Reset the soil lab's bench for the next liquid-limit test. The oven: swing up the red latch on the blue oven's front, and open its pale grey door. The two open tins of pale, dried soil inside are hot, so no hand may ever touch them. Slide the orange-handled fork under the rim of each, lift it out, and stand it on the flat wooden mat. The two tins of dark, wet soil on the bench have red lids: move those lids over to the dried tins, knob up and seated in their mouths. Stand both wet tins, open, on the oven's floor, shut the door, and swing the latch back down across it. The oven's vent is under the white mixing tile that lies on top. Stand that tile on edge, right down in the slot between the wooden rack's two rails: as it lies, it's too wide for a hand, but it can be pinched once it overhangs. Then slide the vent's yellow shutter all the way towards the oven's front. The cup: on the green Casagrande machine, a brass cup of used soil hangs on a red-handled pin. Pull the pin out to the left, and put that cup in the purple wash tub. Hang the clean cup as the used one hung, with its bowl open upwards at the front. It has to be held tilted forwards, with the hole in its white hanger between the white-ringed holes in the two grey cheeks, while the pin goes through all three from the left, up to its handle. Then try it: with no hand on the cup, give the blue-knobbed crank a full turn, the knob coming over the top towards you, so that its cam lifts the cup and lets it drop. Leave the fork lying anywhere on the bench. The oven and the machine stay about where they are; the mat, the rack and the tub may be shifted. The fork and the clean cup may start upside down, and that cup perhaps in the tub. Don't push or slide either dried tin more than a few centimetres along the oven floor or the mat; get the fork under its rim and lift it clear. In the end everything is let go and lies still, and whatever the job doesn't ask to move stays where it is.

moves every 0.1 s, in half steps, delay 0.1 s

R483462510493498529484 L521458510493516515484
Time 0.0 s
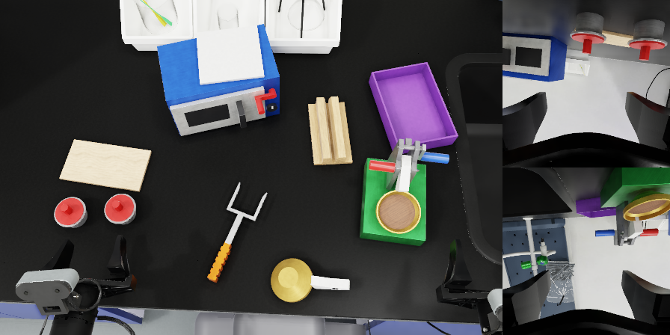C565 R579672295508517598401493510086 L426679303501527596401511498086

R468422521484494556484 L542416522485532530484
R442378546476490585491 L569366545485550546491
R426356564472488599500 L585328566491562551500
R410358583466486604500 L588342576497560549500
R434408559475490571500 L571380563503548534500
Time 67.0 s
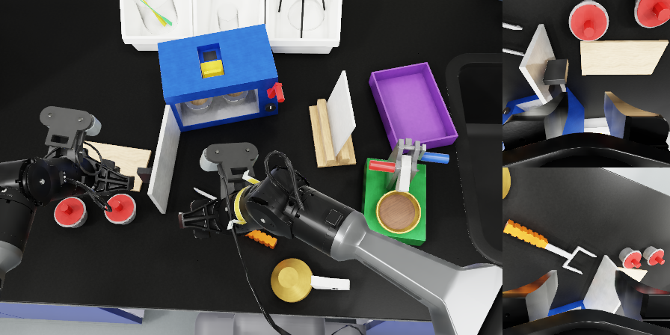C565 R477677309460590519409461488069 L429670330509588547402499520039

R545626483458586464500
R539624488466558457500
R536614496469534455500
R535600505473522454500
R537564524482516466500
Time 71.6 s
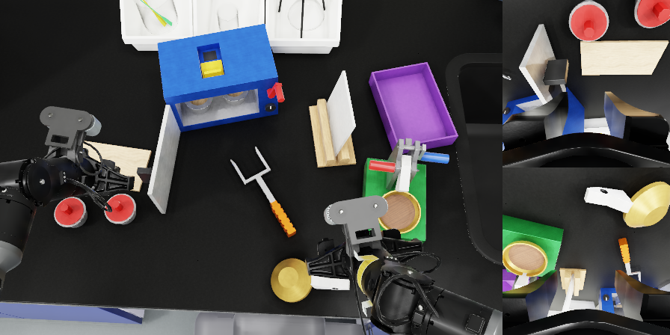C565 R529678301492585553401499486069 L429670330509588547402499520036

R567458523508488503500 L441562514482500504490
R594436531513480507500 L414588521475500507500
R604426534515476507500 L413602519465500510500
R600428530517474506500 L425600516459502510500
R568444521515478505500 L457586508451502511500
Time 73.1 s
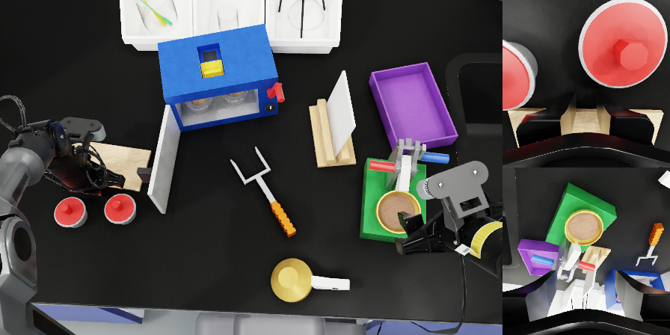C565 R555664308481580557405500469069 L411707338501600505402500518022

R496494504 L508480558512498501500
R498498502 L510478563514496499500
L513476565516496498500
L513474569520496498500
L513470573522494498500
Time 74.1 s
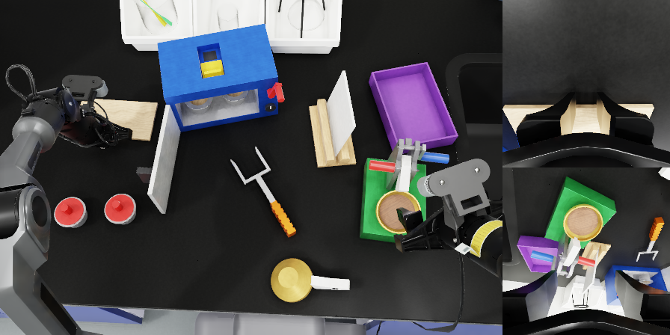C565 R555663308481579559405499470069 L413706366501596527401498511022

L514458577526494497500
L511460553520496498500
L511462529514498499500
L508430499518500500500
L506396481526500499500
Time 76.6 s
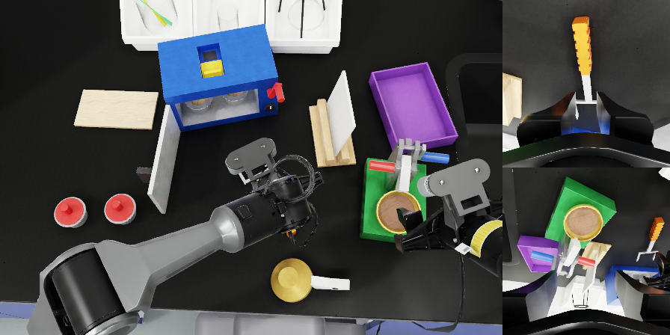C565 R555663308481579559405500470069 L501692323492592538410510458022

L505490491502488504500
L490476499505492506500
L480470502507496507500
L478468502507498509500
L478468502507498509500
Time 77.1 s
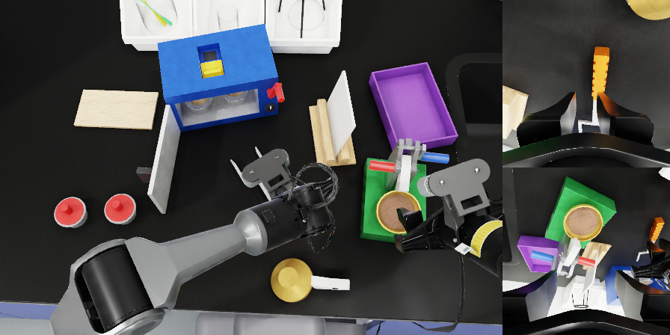C565 R555663308481579559405500470069 L506696321492593536413511452022

L478468502507498509500
L480472504507498507500
L486476505507500505500
L490484505
L496492502
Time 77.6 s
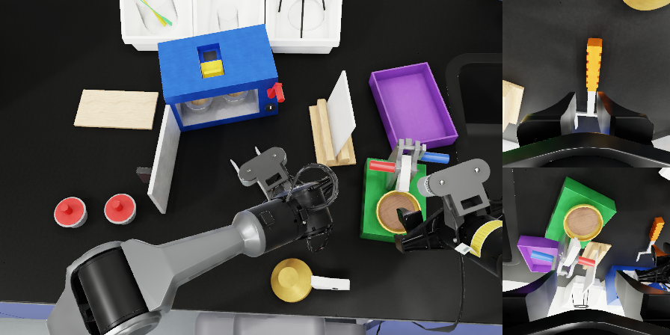C565 R555663308481579559405500470069 L504693322488592537413509452022

hold
hold
hold
L500506500500500500518
L500512500500500500518
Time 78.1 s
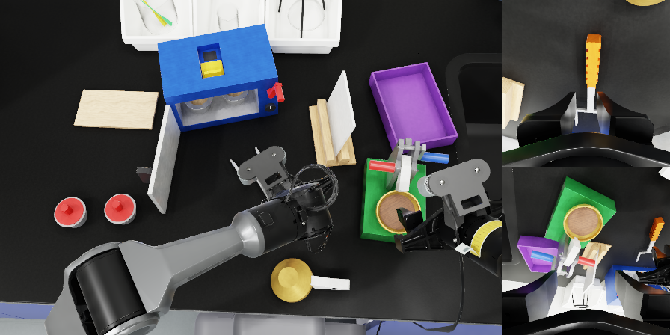C565 R555663308481579559405500470069 L504692322488592538413509452026

L500534500498500502510
L500556500496500504500
L500572500493500509500
L498578500489500511500
L496564500489500511500
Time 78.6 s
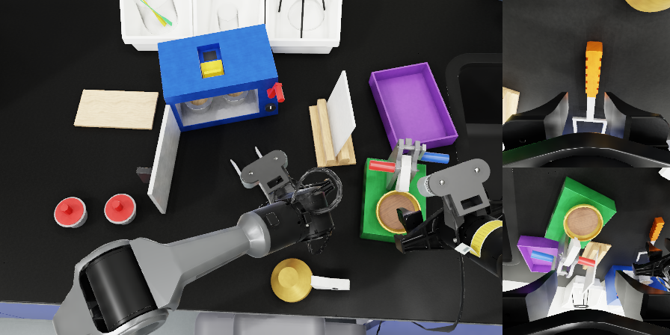C565 R555663308481579559405500470069 L504698322486592537413506451039

L498546500493500507500
L500528500494500503500
L500516500
L500512500
L500512500
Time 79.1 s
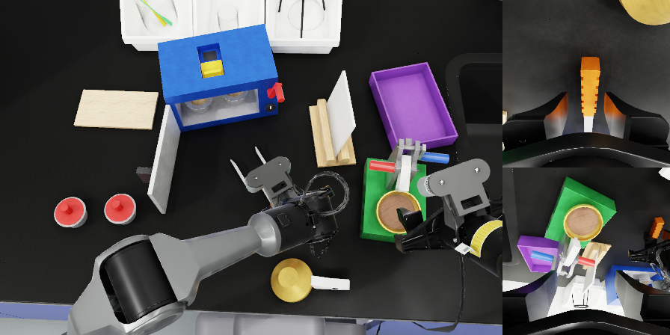C565 R555663308481579559405500470069 L504704322482592535412501452039

L498512500
L498512500
L500510500
L498506500
hold
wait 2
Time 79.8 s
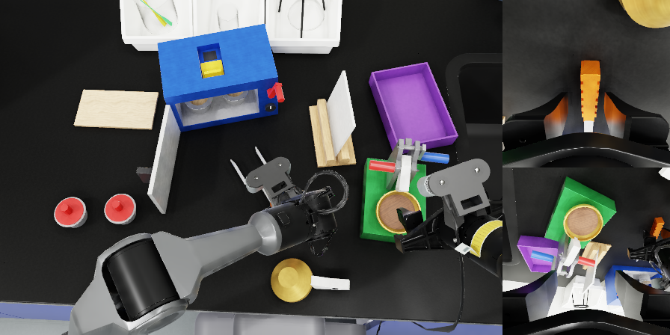C565 R555663308481579559405500470069 L504705322482593533412501452039

hold
L500500500500500500467
L500500500500500500467
L500500500500500500480
L500500500500500500492
L498492502502500498492
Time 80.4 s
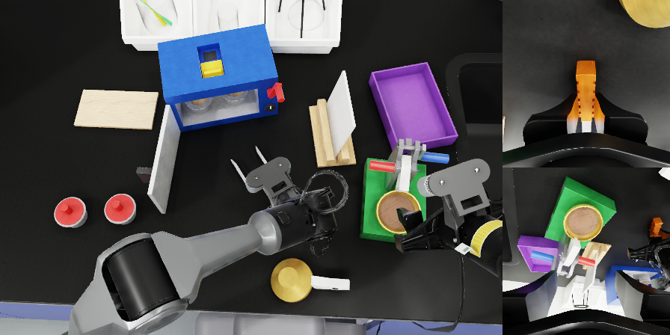C565 R555663308481579559405500470069 L504705322482593533412501452016

L496482502506500495492
L478472516509516491490
L459460528511530489490
L427466552512564497490
L402480568511592505490
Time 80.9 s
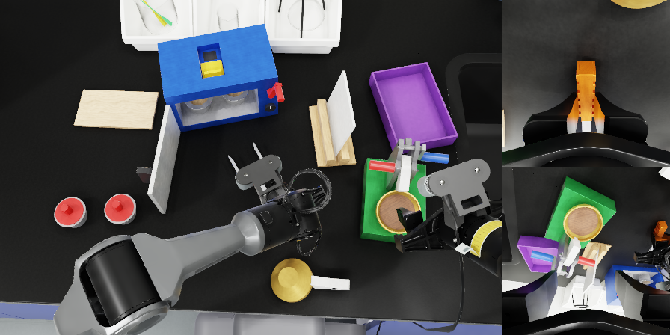C565 R555663308481579559405500470069 L499703323489593536409505460016

L400492568509600511490
L412494563509596511490
L444492544507572505490
L473490529506552499490
L496490517506528495490
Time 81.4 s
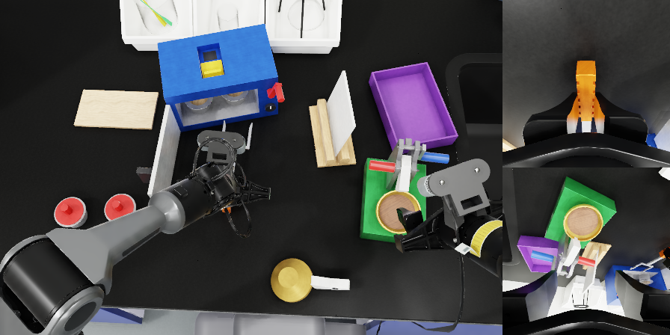C565 R555663308481579559405500470069 L478703334503593537401497516016

L511488511505514491490
L517488508505506491490
L519488508505502489490
L519488508505502489490
L519488508507502489490
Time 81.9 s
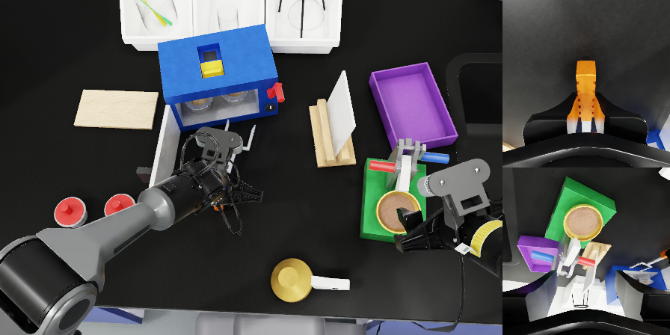C565 R555663308481579559405500470069 L476703334505593536403496525016

L515490507505500491490
L511494505503500494490
L504498504
hold
hold
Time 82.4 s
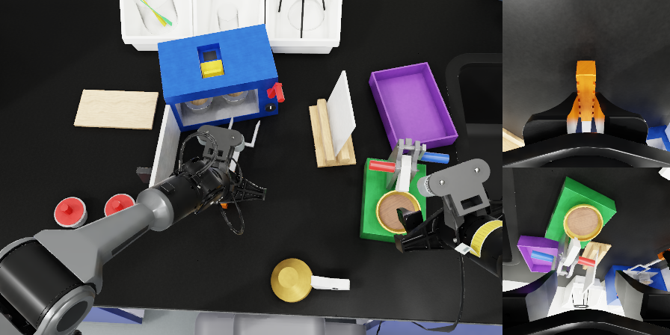C565 R555663308481579559405500470069 L478702335509592538403500525016

hold
hold
L506500501500490500490
L514500501500482502490
L527498507500458502490
L542498514500442504490
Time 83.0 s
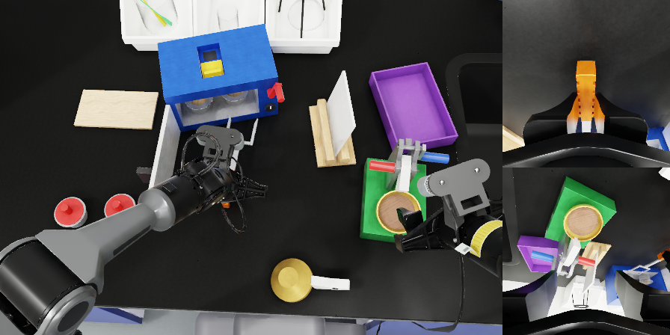C565 R555663308481579559405500470069 L479701336508592539402501518016

L530498535500448504490
L511496553500464504490
L494496561503484506490
L486494562503492506490
L484492558501496506490
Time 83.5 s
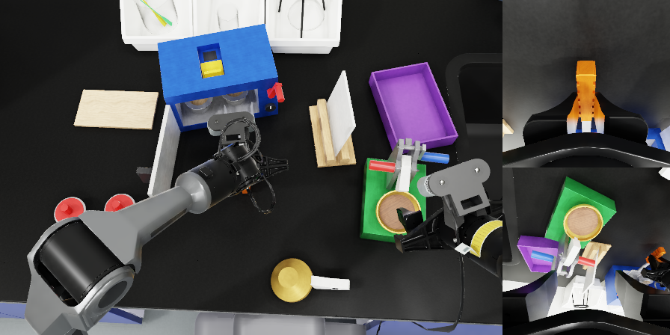C565 R555663308481579559405500470069 L486701344499591541400502492016

L486490556501500506490
L485488554501500506490
L487488554
L489488545
L490486539
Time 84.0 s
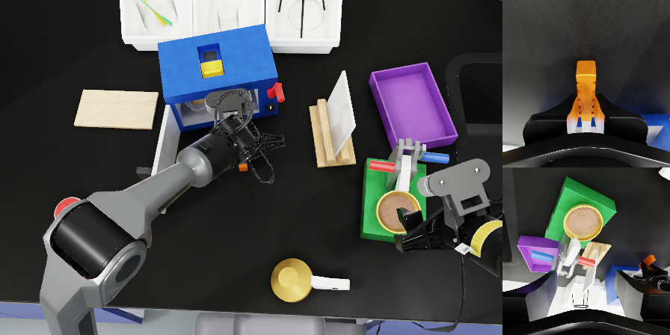C565 R555663308481579559405500470069 L485701355498591541400502491016

L490476521
L491466509
L492452501
L494438499
L496440480
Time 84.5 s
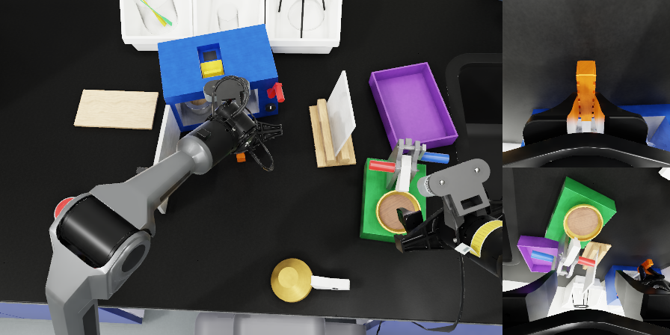C565 R555663308481579559405500470069 L484699359497592540400500491016

L498444460
L503462431
L506480405502502504490
L505492393
L506494397503502506490
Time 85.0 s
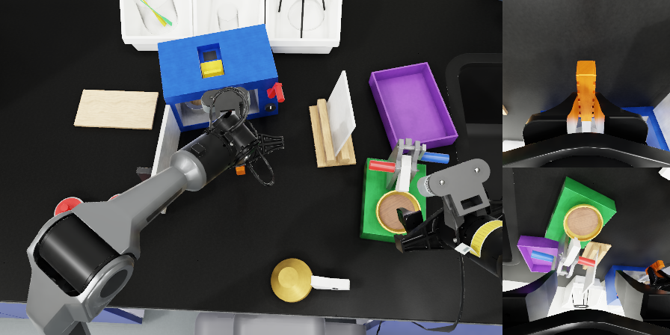C565 R555663308481579559405500470069 L484693347496592538400500491016

L499476414504502504490
L491462427505502506490
L469426455505504506490
L449400477503506508490
L435390491501508510490
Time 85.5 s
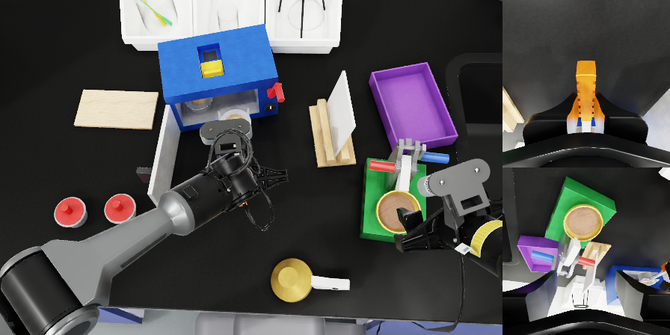C565 R555663308481579559405500470069 L484687331498592540400501493016

L429390497501508508490
L410416503501504508490
L392440509499502508490
L371470517499500508490
L357490518497500508490
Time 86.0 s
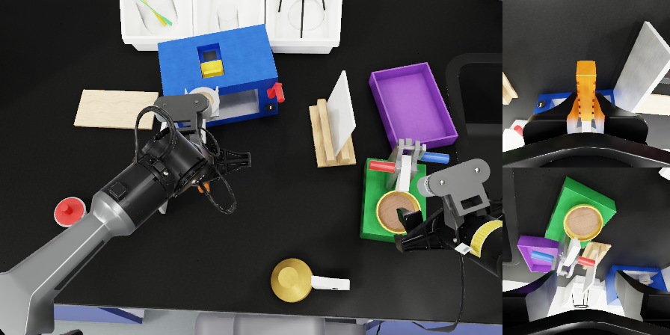C565 R555663308481579559405500470069 L469668331499591540400501496016

L353502519497500508490
L356504523497500506490
L367506532500500504490
L373512539500500502490
L391526551500498502490
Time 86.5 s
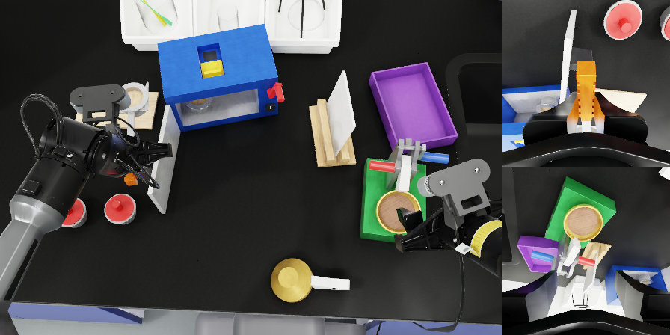C565 R555663308481579559405500470069 L438667335496592538400499492016

L404540562502496500490
L417556577502494500490
L424564586502494500490
L430566587502494500490
L435562589506492499490
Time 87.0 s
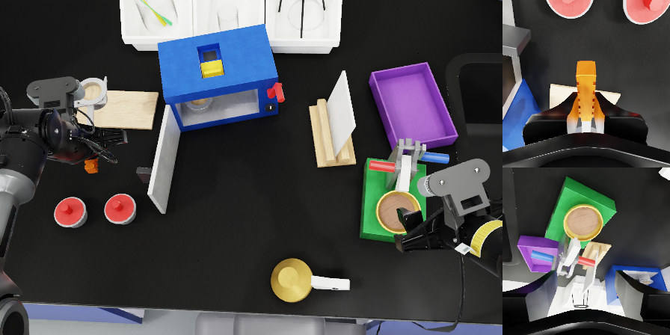C565 R555663308481579559405500470069 L418677346494593537401498487016

L452562577508494499490
L466564566508496499490
L483562550506498499490
L492558541506500499490
L497544530
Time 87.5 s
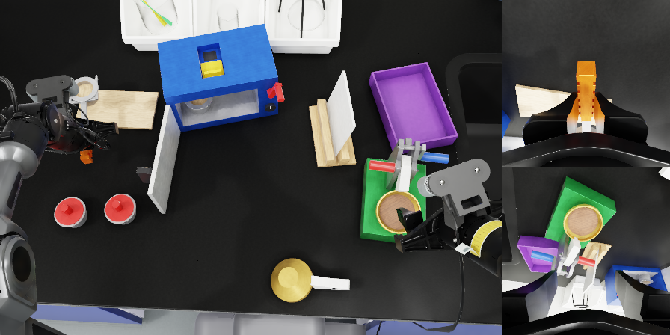C565 R555663308481579559405500470069 L410691357492593537401498484016

L498530522
L499514514
L501502512
L501498510
L501496510
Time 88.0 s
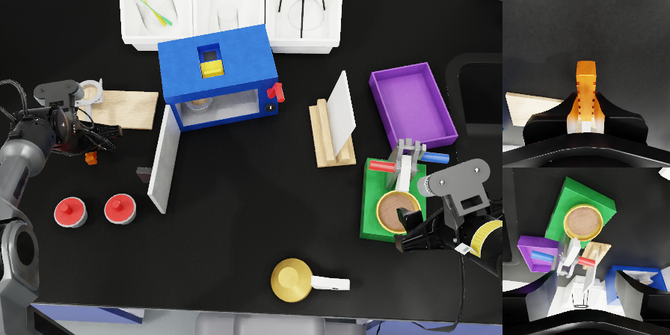C565 R555663308481579559405500470069 L409697359492592538401498484016

L501498510
L503496508
L501496508
L501496506
L502498504
L500498504
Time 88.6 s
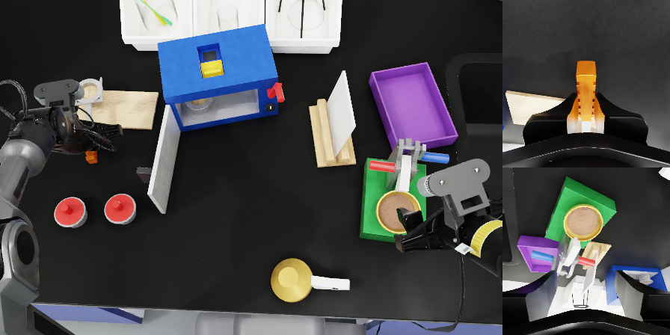C565 R555663308481579559405500470069 L409697360493592538401499484016

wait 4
L500502502
L500508502498500498490
L500520502496500498490
L500532502492500499490
L500536502490500499490
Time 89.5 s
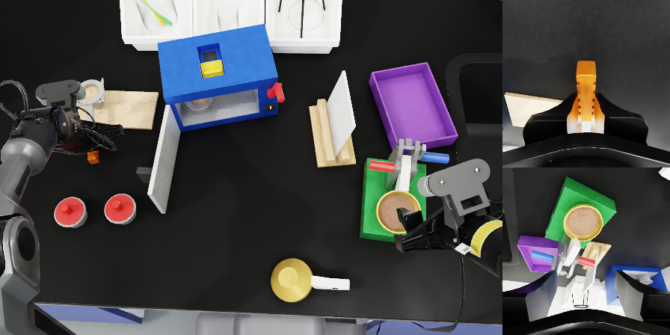C565 R555663308481579559405500470069 L410699360493593537401499484016

L500536502492500499490
L502524482494500499490
L506516459
L511512435494500499490
L514510418494500499490
